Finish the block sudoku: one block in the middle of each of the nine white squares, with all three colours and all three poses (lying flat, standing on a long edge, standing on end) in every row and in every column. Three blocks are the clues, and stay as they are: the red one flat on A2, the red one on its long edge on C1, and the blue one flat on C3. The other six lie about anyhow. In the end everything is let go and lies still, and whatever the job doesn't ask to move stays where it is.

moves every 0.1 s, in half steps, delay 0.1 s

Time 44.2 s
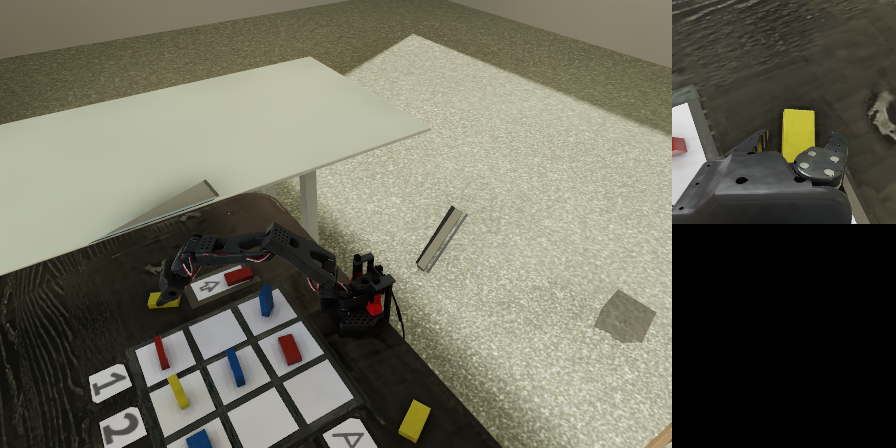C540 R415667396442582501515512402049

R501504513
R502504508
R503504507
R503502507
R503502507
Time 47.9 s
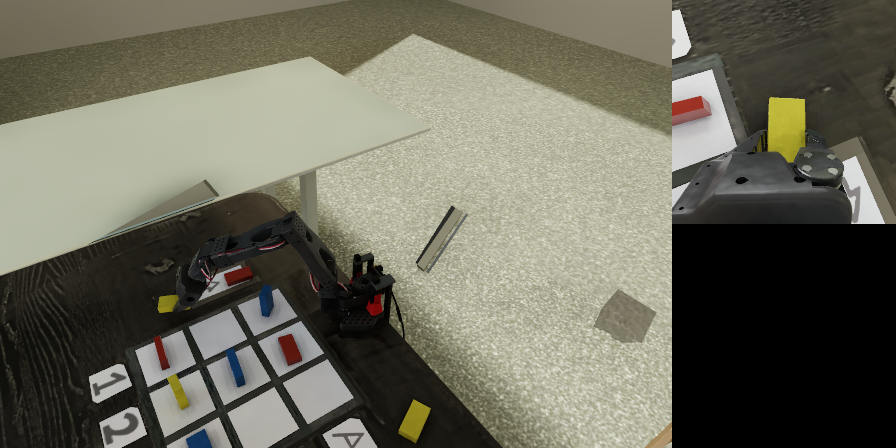C540 R425668392444583498520511403030

R562500460499486502490
R541500472499490502490
R536506479500490500490
R541510480499490502490
R541512480500490500490
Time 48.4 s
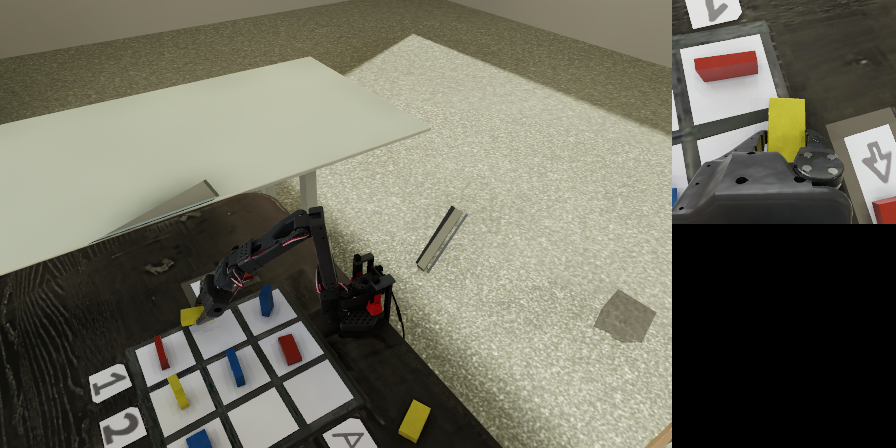C540 R438669385444583492529511405030

R531508483499490502490
R522506486499492502490
R516510491
R509512494
R509512494501496498490
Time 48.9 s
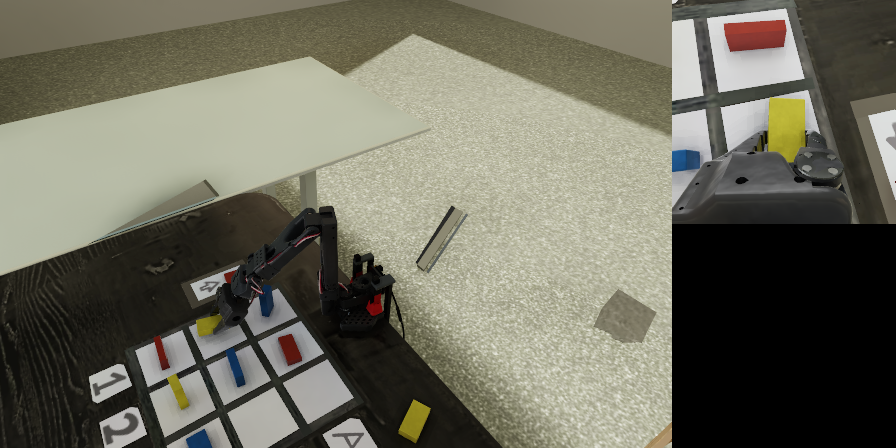C540 R445672382444582490533511406030

R509514494
R509514494
R509516494
R508514496
R508508496
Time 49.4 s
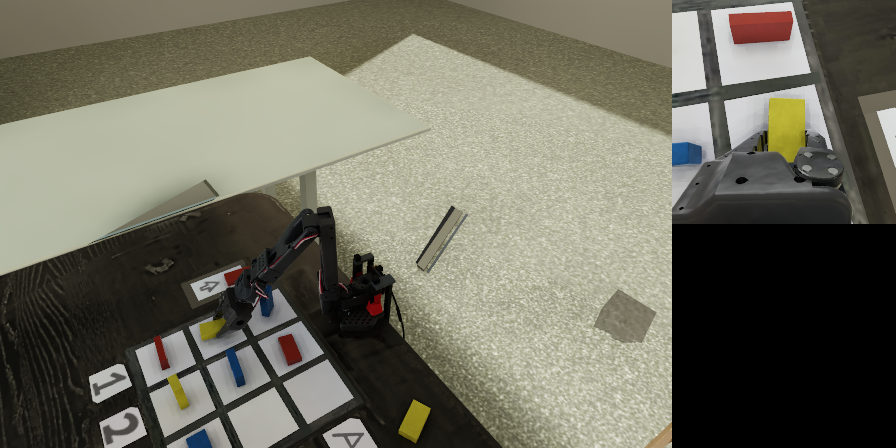C540 R446674382444582489534511407030

R505504496
R504504498
R505504496
R505504496
R505504496
R504504498
R504504498
R504502498
R503502499
hold
R501502498501500498517
R502502501501500498517
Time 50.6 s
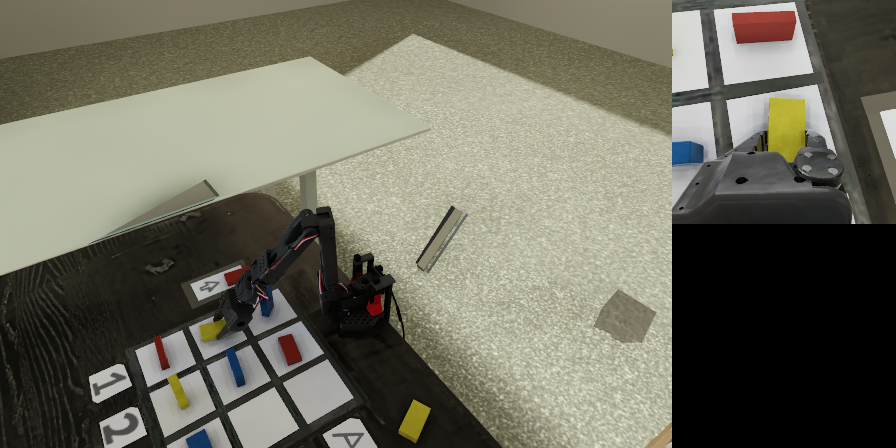C540 R446674381443581488535511407030

R500500500500500500514
hold
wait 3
R499496497500498500500
R503494492
R497470493501496503500
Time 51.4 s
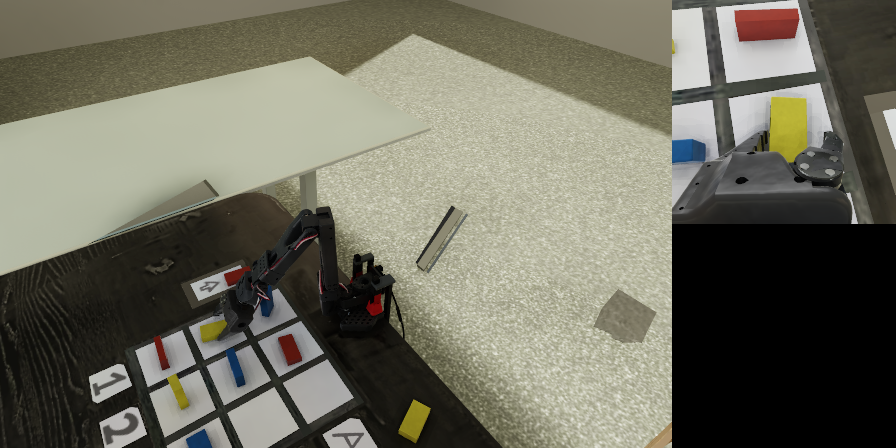C540 R446674381444582488536511407045

R493450495499498504500
R485456519505502503500
R483470542511504498500
R487480561516506491500
R491484569516508487500
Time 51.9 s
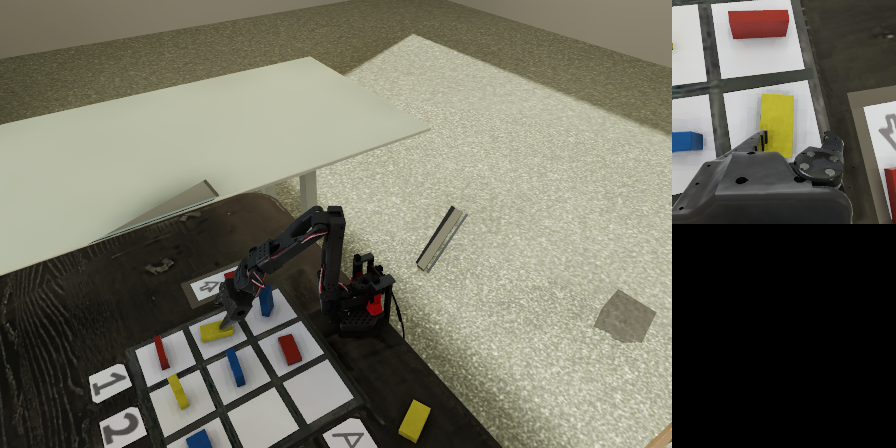C540 R447669385451587493537513408045

R493488570514508488500
R498488569512506486500
R504488571510506482500
R504486568507506486500
R502490546506504492500
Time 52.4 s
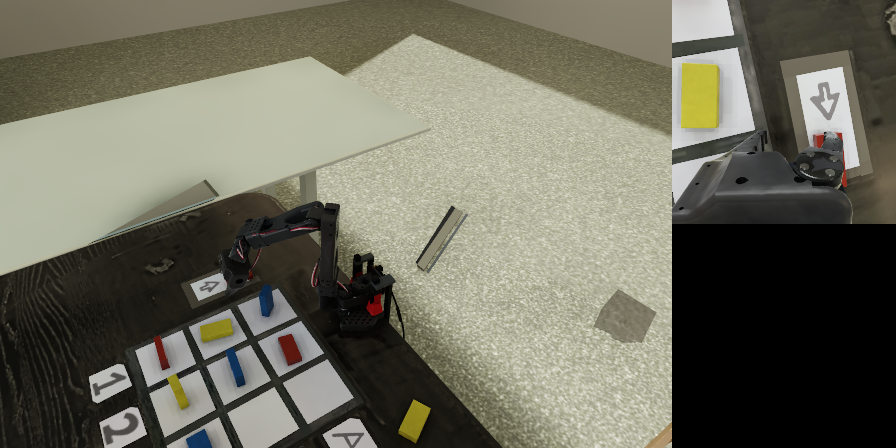C540 R447666403464593505534518408045

R504490537505502493500
R508492537503502492500
R507492536502504494500
R506492531502502494500
R503492524
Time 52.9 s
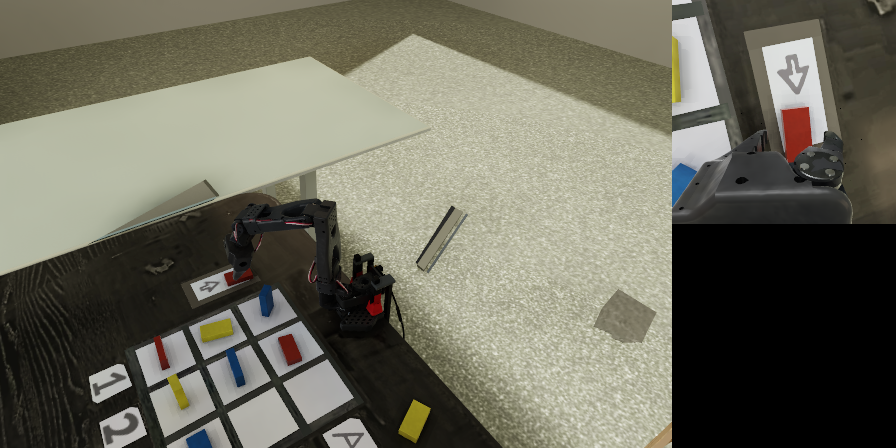C540 R450665412473596508534517407045

R500500514503500499500
R500506510
R500508510
R499510509502502501500
R500512507
